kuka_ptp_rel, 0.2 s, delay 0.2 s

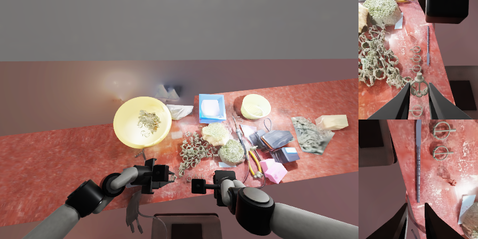R joints -65 39 -87 -109 22 58 -34, 361 -98 63, 1 1 -100, 100 -5 1, 19. L joints -22 63 -41 -114 23 4 -54, 393 78 110, -1 -81 -58, -100 2 0, 21. Camera 352 49 632, 46 0 -89, 0 -100 0

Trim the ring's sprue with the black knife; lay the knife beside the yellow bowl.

R: PTP_REL {A1 1.26, A2 -0.86, A3 0.09, A4 1.36, A5 -0.67, A6 -0.22, A7 0.34}
R: GRIP(18.6)
L: PTP_REL {A1 -0.10, A2 -0.04, A3 -0.12, A4 -0.15, A5 -0.03, A6 0.78, A7 0.72}
L: GRIP(15.5)
